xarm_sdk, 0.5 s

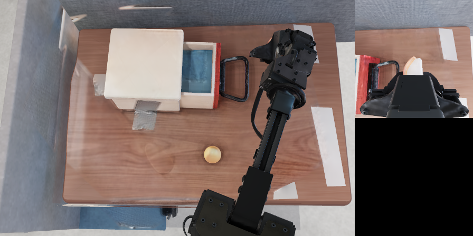R 438 -129 125, 41 1 -91, 0 -100 -1, 28. Camera 149 1 765, 25 6 -96, 3 -100 -6
arm.set_servo_cartesian([438.1, -129.5, 125.1, -179.1, -24.1, -0.5])
arm.set_gripper_position(458)

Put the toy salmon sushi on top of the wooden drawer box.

arm.set_servo_cartesian([432.0, -48.5, 150.8, -179.8, -24.6, 0.7])
arm.set_gripper_position(0)
